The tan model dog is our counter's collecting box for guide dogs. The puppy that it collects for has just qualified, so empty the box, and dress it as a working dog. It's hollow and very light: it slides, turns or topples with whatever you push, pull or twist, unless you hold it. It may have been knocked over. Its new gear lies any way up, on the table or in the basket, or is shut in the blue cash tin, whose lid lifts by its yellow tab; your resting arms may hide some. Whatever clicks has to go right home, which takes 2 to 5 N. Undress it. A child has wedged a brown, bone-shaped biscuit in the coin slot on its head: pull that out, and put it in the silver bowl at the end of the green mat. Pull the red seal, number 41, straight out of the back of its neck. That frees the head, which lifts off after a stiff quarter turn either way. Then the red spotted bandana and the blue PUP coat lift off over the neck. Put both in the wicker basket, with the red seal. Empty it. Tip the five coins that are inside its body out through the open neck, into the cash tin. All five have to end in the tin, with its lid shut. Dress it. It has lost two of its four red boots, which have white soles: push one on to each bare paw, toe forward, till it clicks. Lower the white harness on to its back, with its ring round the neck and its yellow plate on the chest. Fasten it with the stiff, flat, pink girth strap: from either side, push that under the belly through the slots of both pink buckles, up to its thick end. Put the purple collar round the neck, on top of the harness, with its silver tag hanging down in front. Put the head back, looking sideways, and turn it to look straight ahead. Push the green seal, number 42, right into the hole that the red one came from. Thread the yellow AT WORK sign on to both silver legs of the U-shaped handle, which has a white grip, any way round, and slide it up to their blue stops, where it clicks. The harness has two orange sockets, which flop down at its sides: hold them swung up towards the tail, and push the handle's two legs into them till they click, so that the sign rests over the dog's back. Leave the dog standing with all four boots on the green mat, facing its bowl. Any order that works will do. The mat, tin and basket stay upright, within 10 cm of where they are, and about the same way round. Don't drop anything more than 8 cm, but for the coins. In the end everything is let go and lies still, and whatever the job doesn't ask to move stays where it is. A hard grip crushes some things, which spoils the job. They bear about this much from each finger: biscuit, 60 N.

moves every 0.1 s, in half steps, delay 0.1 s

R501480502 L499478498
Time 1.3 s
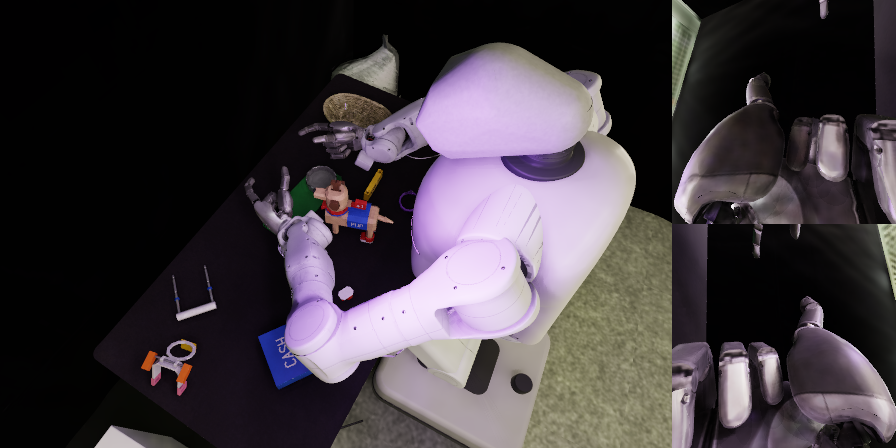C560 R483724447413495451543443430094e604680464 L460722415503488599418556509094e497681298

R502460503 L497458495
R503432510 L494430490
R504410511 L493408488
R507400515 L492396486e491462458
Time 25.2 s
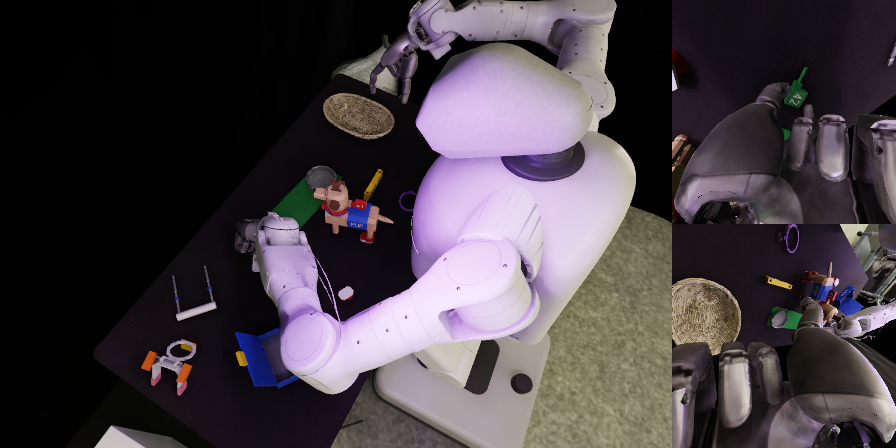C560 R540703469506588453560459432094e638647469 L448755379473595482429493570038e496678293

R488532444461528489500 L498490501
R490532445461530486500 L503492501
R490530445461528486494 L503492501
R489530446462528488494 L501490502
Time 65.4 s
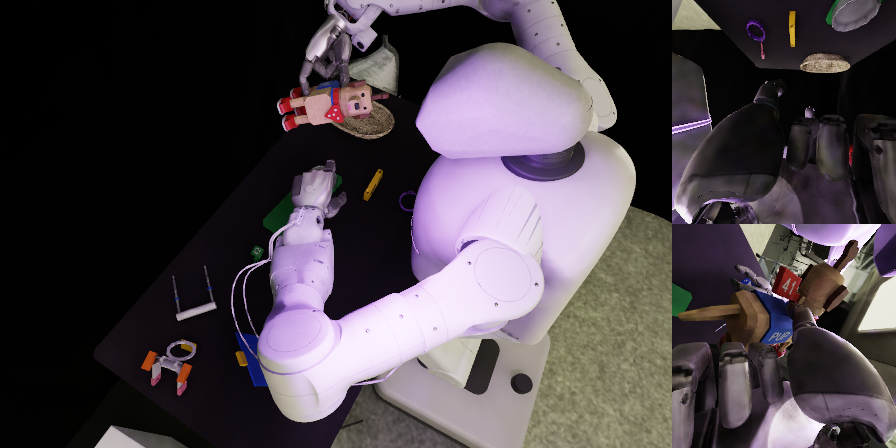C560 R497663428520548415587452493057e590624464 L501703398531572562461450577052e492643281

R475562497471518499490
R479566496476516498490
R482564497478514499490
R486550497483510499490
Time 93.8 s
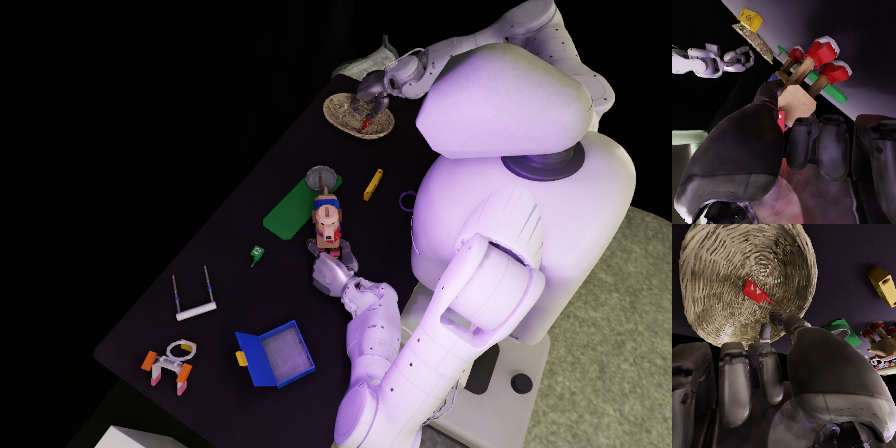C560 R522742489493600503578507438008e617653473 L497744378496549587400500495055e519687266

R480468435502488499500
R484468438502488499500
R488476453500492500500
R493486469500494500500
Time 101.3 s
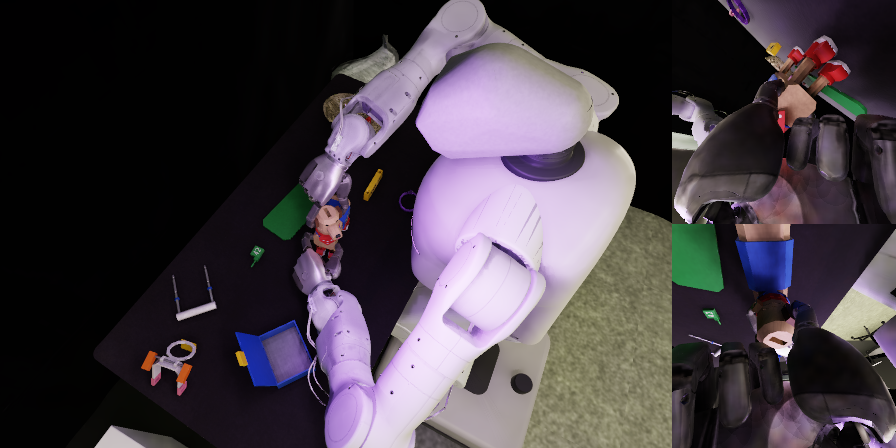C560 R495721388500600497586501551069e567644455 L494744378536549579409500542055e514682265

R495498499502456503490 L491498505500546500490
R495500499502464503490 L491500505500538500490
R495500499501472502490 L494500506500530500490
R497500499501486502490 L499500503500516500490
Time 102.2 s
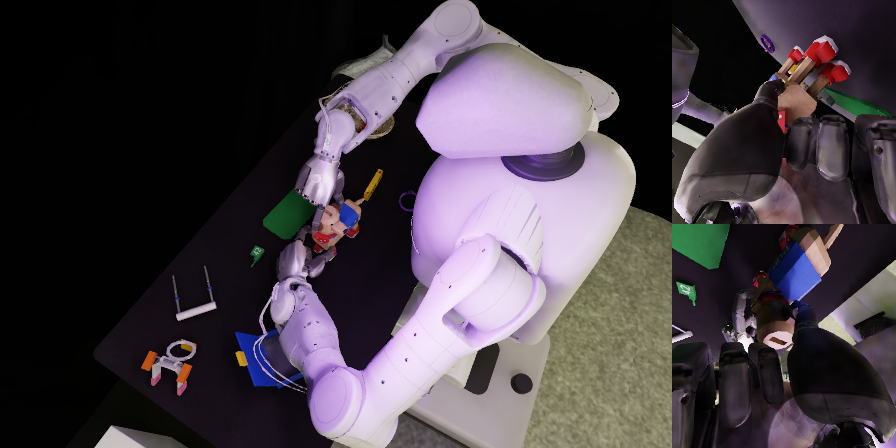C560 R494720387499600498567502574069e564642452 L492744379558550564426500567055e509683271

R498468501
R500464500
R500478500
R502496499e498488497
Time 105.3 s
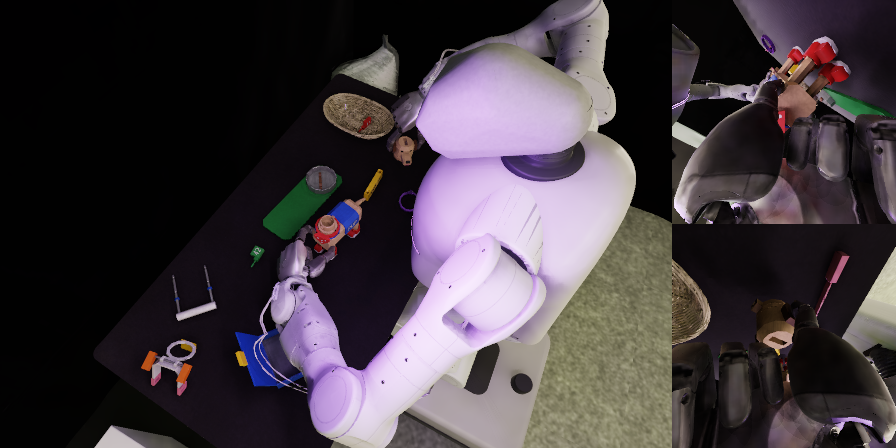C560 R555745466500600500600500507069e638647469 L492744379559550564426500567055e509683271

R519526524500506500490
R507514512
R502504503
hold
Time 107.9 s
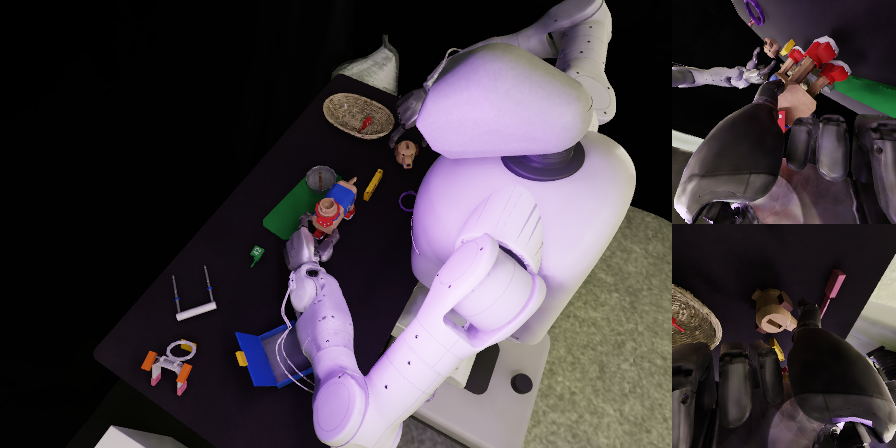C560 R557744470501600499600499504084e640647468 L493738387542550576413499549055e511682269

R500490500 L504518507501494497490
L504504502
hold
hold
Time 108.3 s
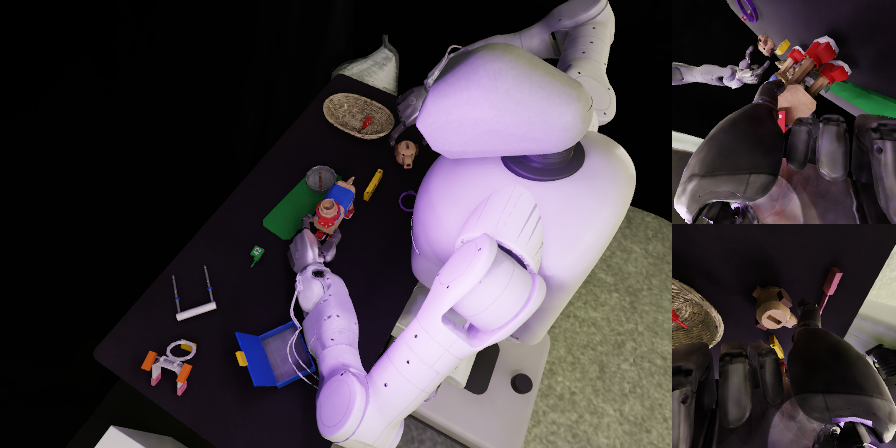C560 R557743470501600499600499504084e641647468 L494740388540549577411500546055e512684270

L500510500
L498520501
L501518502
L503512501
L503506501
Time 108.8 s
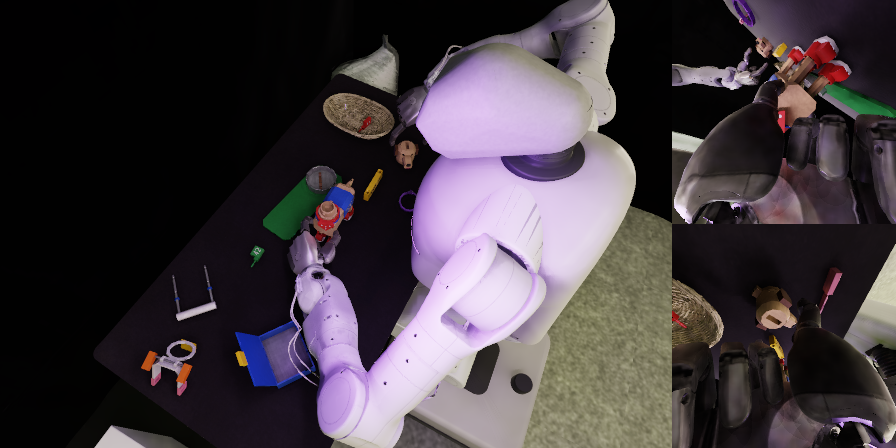C560 R557743470501600499600499504084e641647468 L494743388540549577411500546055e512686271

hold
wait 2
R488496484497500507500
R476492468493500511500
R458488449487502517500
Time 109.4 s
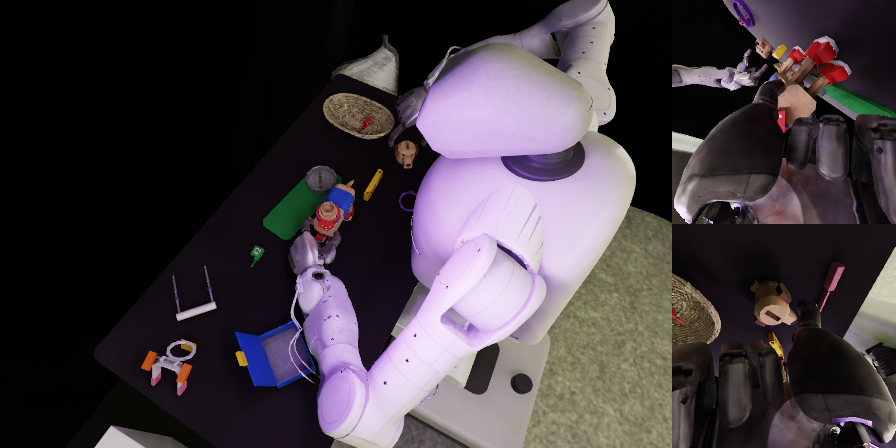C560 R555742466497600497600503504085e640647468 L494744388540549577411500546055e512686271

R444484433483502522500
R434480421480506521500
R428476410478508518500
R426476407476510514500
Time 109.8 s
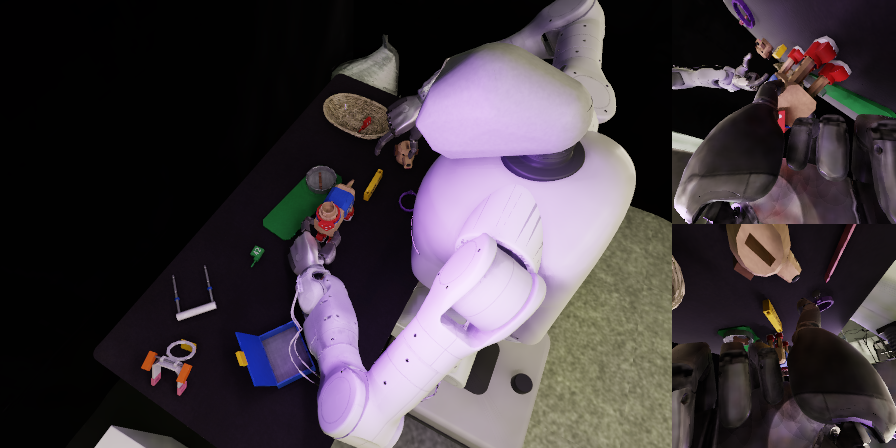C560 R540737449481597482598519498085e632647470 L494744388540549577411500546055e512686271

R427478409476512510500
R426478407477514504500
R426476407478516499500
R426476407483520494500
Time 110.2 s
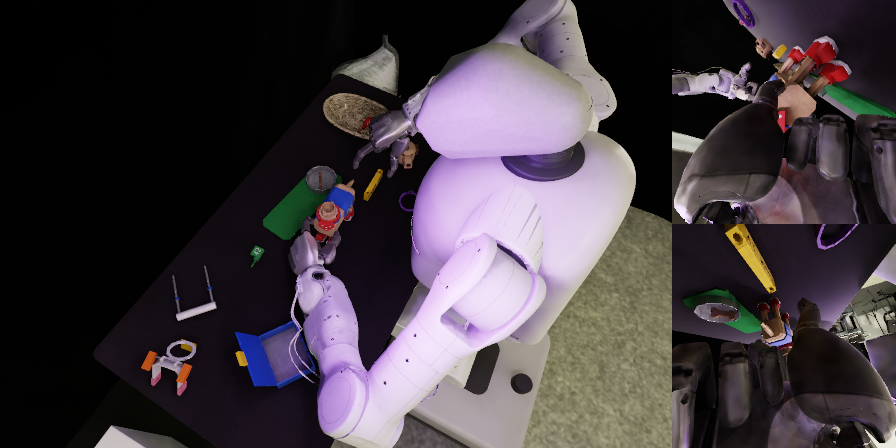C560 R524732429474591468596521483085e617648472 L494744388540549577411500546055e512686271

R426478407485522490500
R428478408487522487500
R431478408491522485500
R442480423493518485500
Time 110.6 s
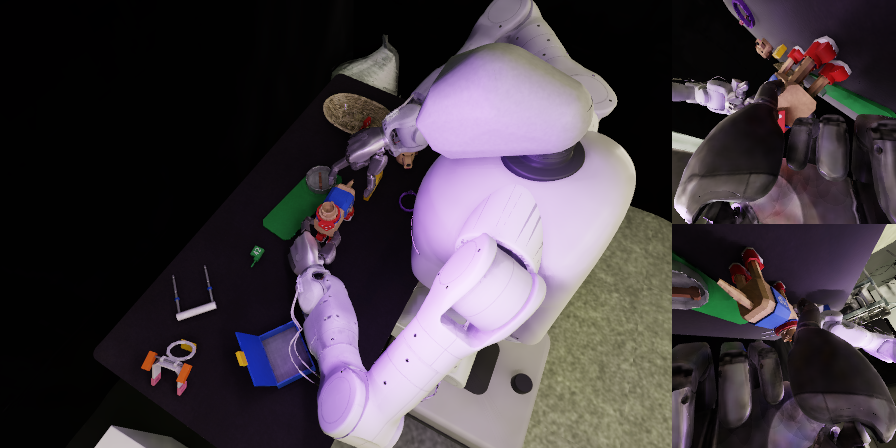C560 R508727410476590464593510464085e598649470 L494744388540549577411500546055e512686271

R454484439497516488500
R466490455499512491500
R476494468499508491500
R488498484500506496500
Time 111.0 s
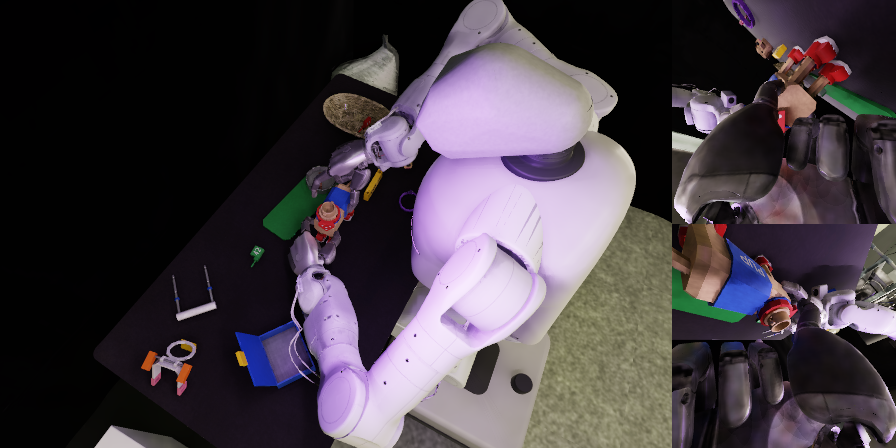C560 R500724399481591465589502455085e585650466 L494744388540549577411500546055e512686271

R498500497e487488494
hold
hold
hold
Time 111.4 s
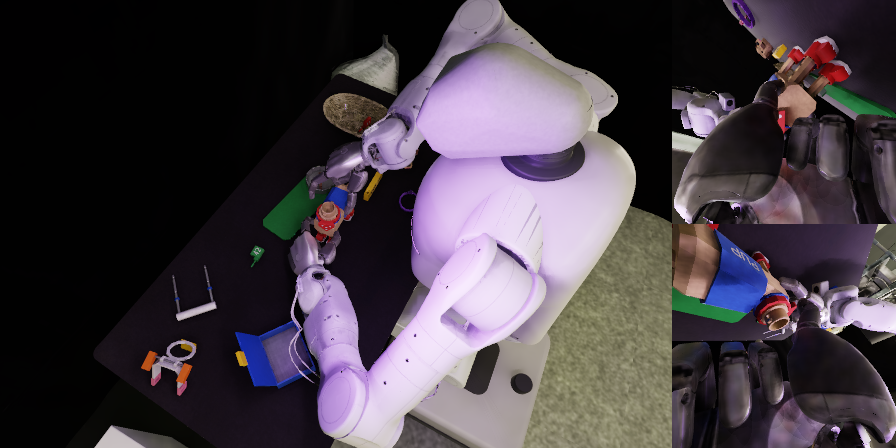C560 R500724399480592465589502454085e582649465 L494744388540549577411500546055e512686271

hold
R498520492
R493538485
R492538484501498497500
R493534485e467500480
R498518492500500500460e478492487
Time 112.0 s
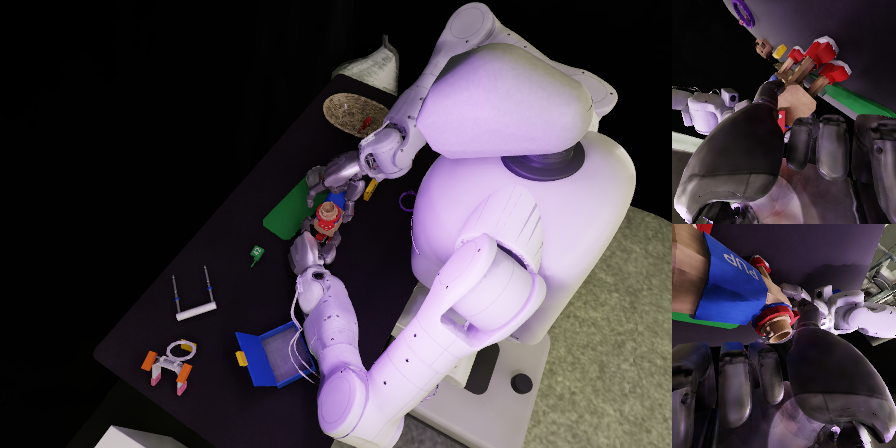C560 R499732396482592465589501455085e578651463 L494744388540549577411500546055e512686271

R499502498501500502460
R498500501500500500484
R499502503500500500489
R499502503500500500489
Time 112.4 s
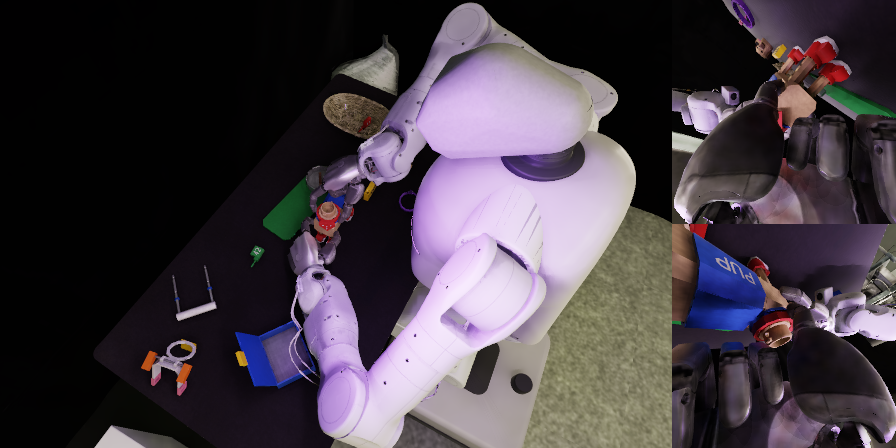C560 R498732395481591464589501455058e576651461 L494744388540549577411500546055e512686271

R501502502500500500489
hold
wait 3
R499492503
R500484500
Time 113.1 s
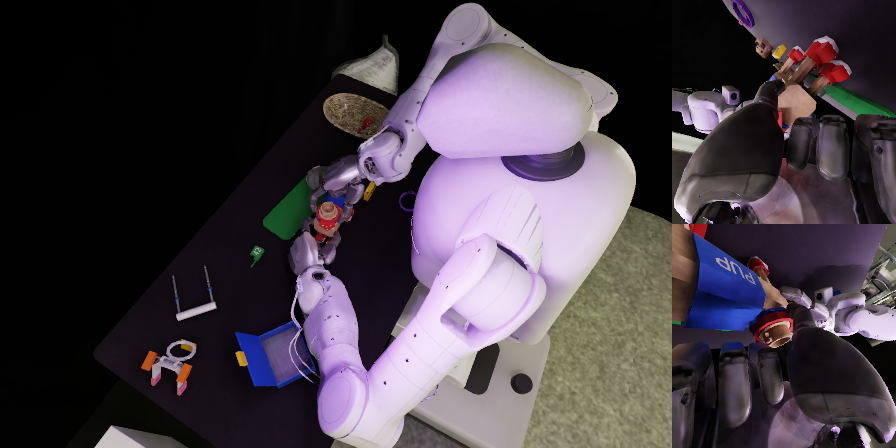C560 R498732395481591464590501455057e576650461 L494744388540549577411500546055e512686271

R498480501
R498480501e490464495
R500472500e489452493
R499462498
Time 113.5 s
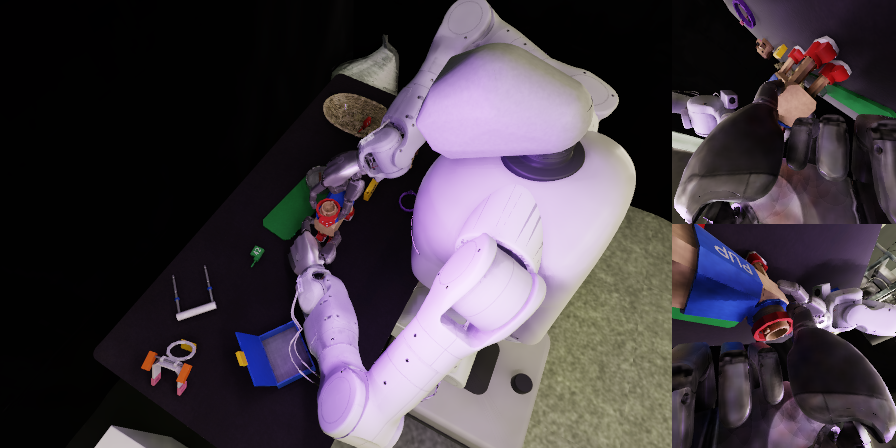C560 R498727395481592464589501455057e576646461 L494744388541549577412500547055e512686271

R500500500
R500500500
R501490497
R498494501
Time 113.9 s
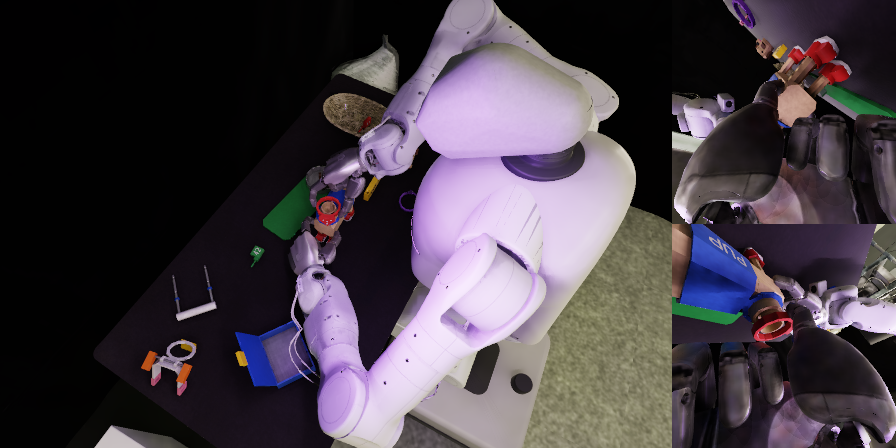C560 R498725395481591464589501455057e576643461 L494744388540549577411500546055e512686271

hold
hold
R500482507493498497490
R501462513487496494490
R505446532475494489490
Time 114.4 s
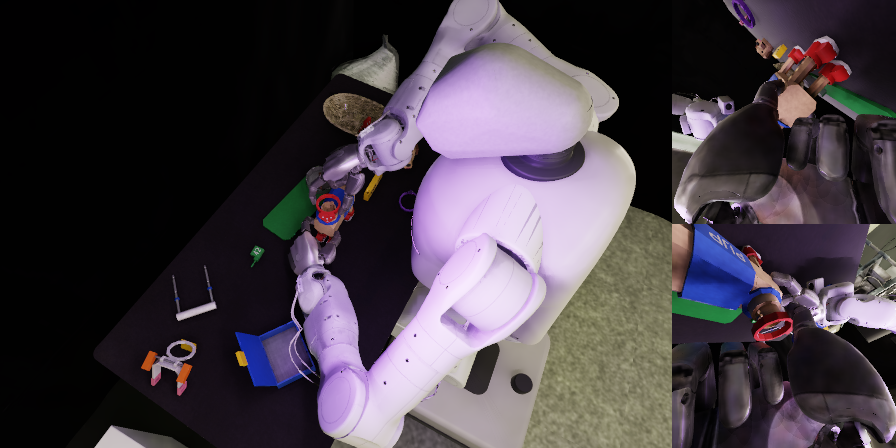C560 R498721397484590460590497457057e580641463 L494744388540549577411500546055e512686271

R510438548464494487490e567474530
R512450567465500488490e570482528
R517466579467504487490
R521492590475512485490
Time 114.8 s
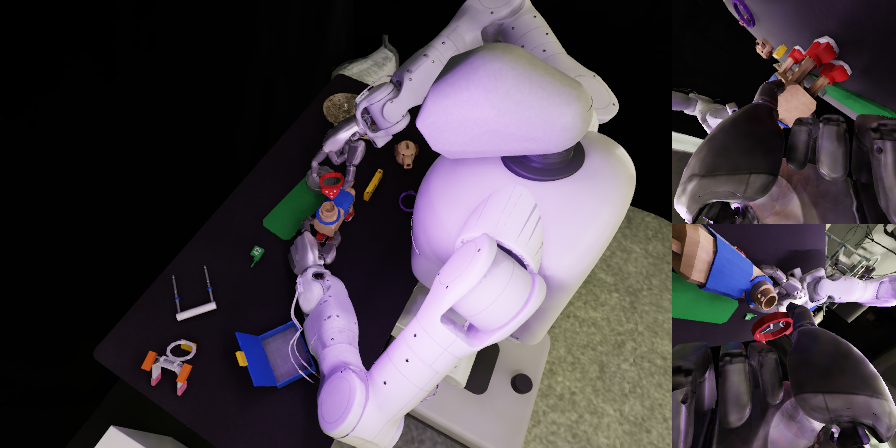C560 R502711410494577437589476462057e593639469 L494744388540549577411500546055e512686271

R522512599482516485490
R520532604490520483490
R521548609499524482490
R520554607506524483490
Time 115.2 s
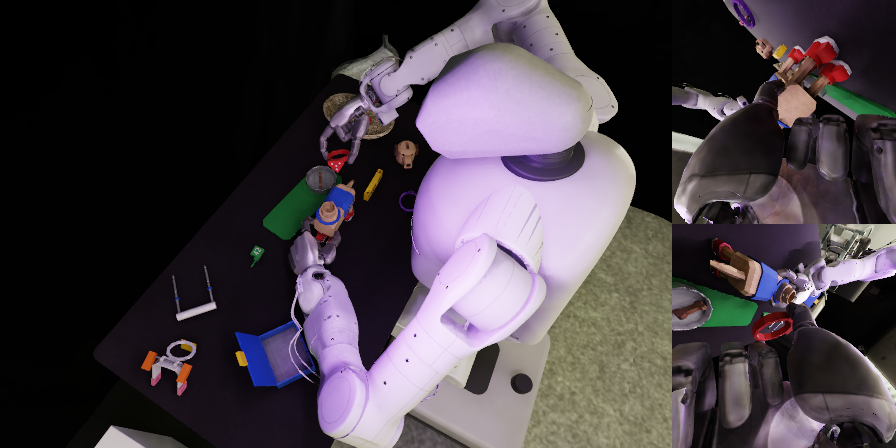C560 R506717432493573432578462451057e602641471 L494744388540549577411500546055e512686271

R520556607510524482490
R522554606515524482490
R523550608518524483490
R522546610519522484490
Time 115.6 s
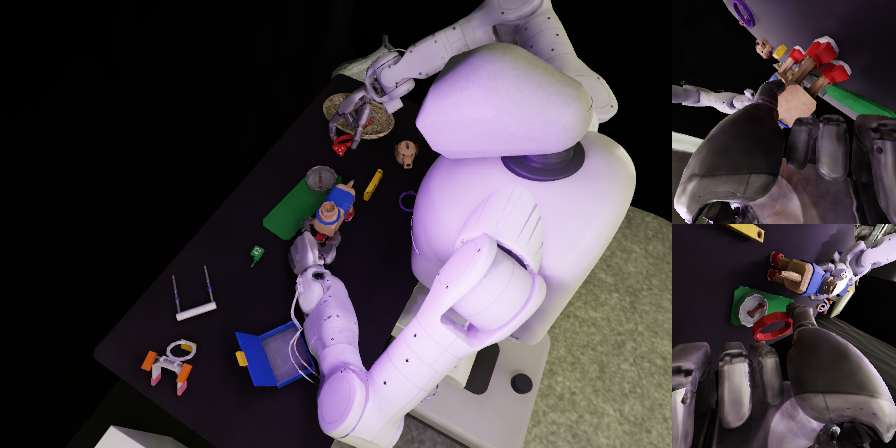C560 R511729456491581442562458433057e605642472 L494744388540549577411500546055e512686271

R525542611521522485490
R526534613522524487490
R527530615522524487490
R526524606523520488490
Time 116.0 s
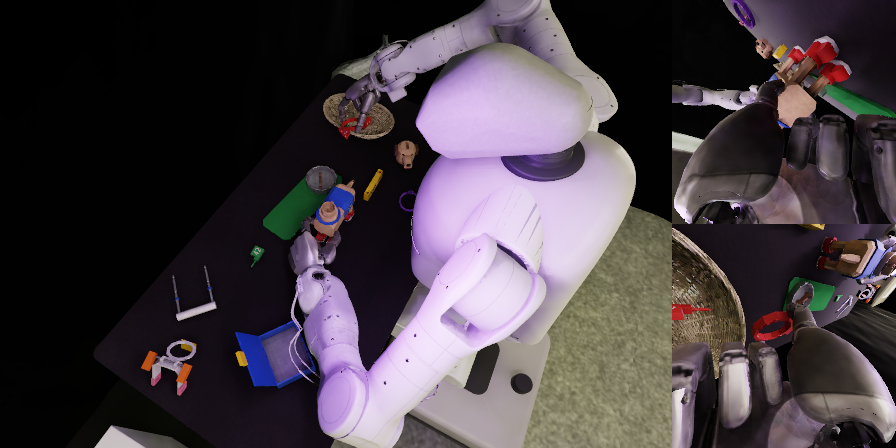C560 R517737482492590457544465417057e604643472 L494744388540549577411500546055e512686271

R524520598523518491490
R518520573515516493490
R514520550511512496490
R506534526506506499490
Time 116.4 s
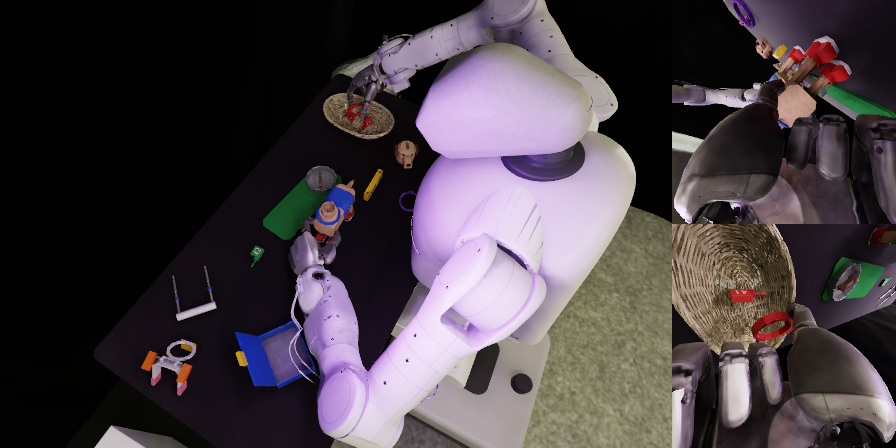C560 R521741498492595470532474409057e602645472 L494744388540549577411500546055e512686271

R501548509
R498546501
R499540498
R499522498
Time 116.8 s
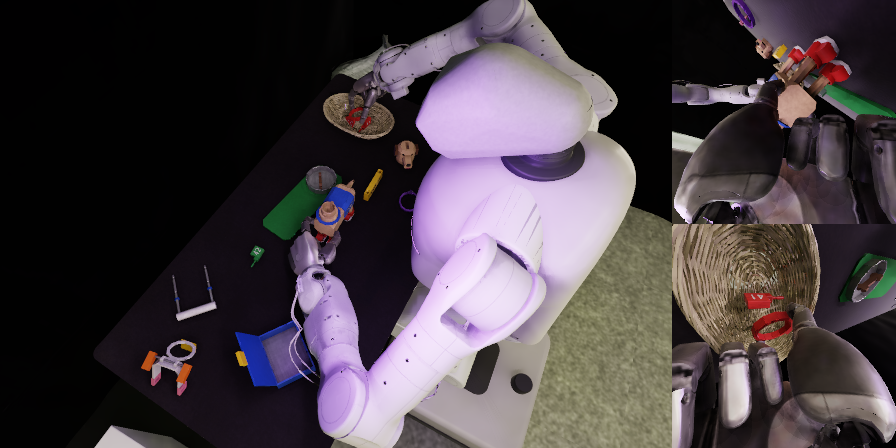C560 R521751500492595471531474409057e599649471 L494744388540549577411500546055e512686271

R499506498
hold
hold
R497500499500500500523
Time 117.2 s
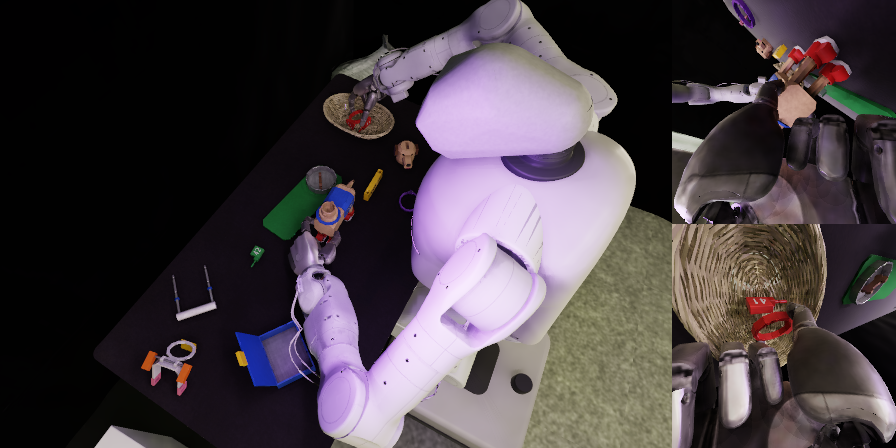C560 R522752499493595471531474409057e598650471 L494744388540549577411500546055e512686271

R497500499500500500523
R500484504500500500514
R502470508
R504460514
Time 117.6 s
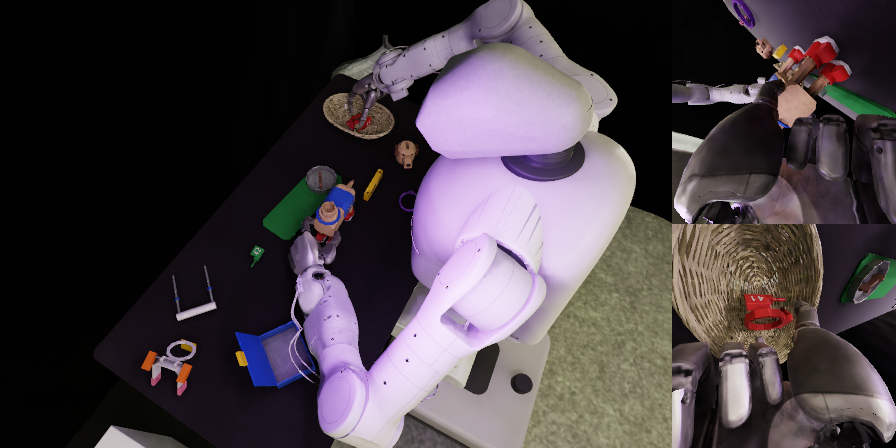C560 R521748500492595471531474409074e599649471 L494744388540549577411500546055e512686271

R505454516
R503462512
R503470510
R503484505
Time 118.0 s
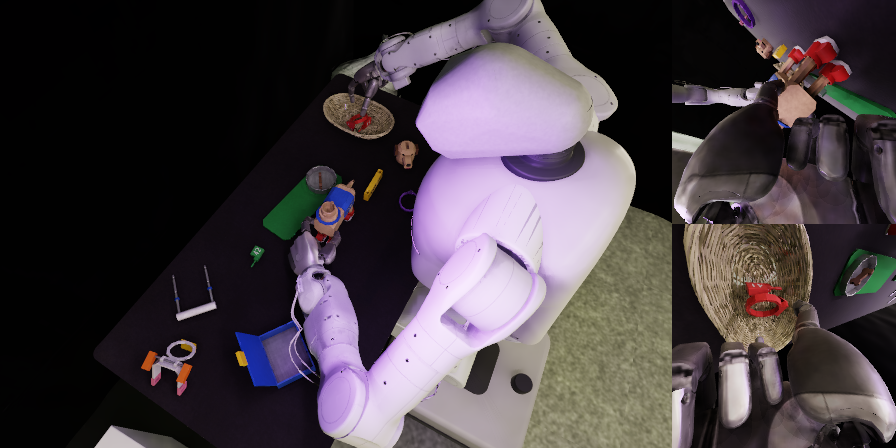C560 R522740502492595471532474409074e602645472 L494744388540549577411500546055e512686271

R502498503
hold
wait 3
R495492480500494500500
R492484460500490500500
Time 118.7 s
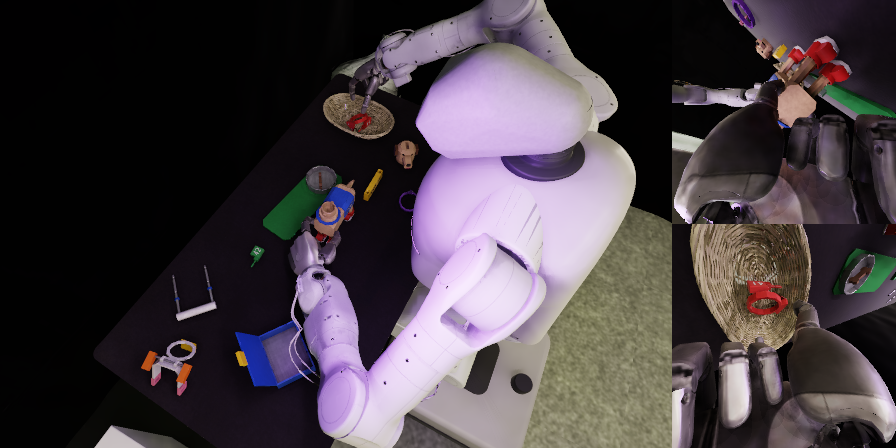C560 R522739501493595470533474409074e603644472 L494744388540549577411500546055e512686271

R487478440501486502500
R484474423501482502500
R485478425501482502500
R486482434501484502500
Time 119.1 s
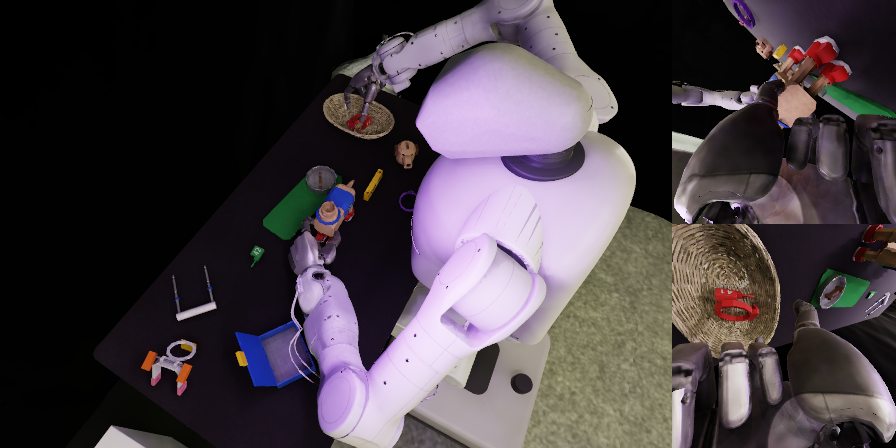C560 R519734486496595470545475414074e605640472 L494744388540549577411500546055e512686271

R488484437500486500505
R487484440501486502505e488476496
R488486442503486501500e483476494
R487488440500486500500
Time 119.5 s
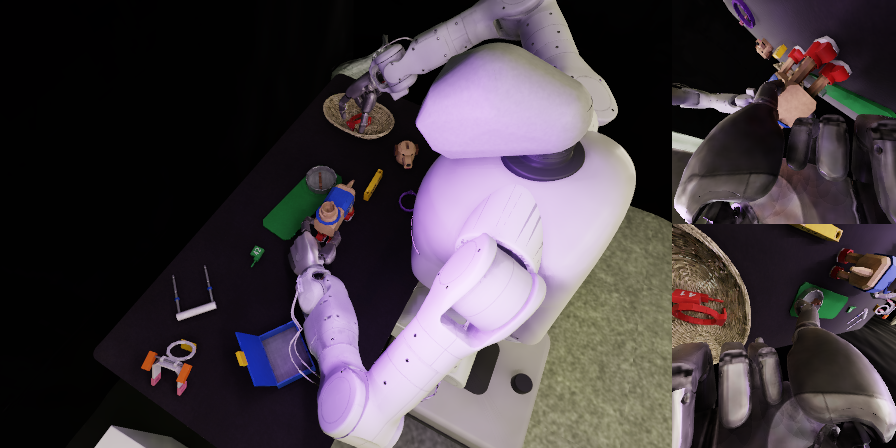C560 R516731472499596471554476419078e604637471 L494744388540549577411500546055e512686271

R487490440501486502500
R487490440501486502500
R487492440501486502505
R486492441501486502505e469478488
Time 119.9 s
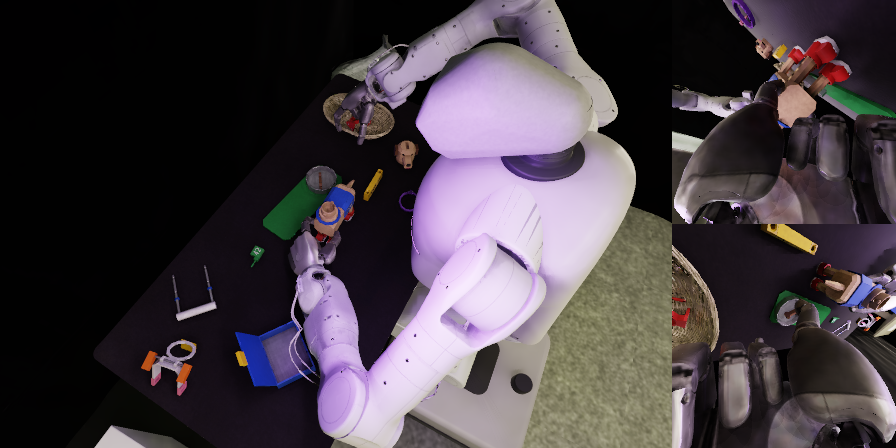C560 R514729459501596471563477426081e600634470 L494744388540549577411500546055e512686271

R487494440500486500500e464474487
R486494438500484500500
R486496438501486502500
R487498440501486502500
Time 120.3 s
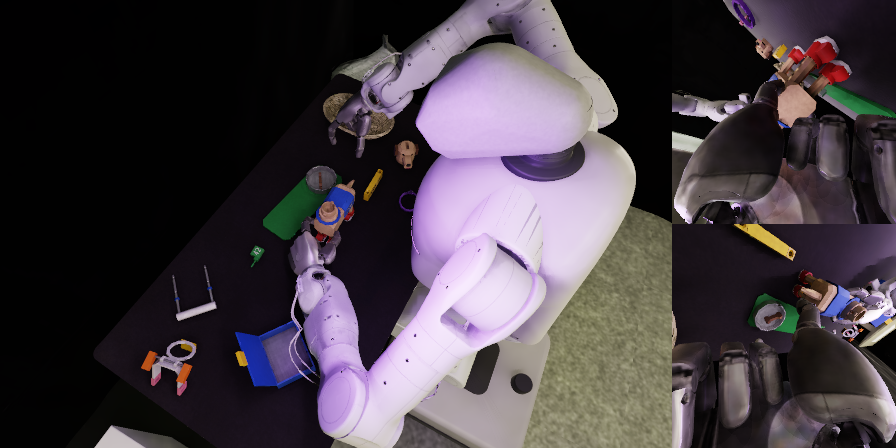C560 R511728446504596472571477433082e593630467 L494744388540549577411500546055e512686271

R489500439501486502506
R488500437501486502506e456478477
R483504421500480500500e441476468
R480504405501476502500
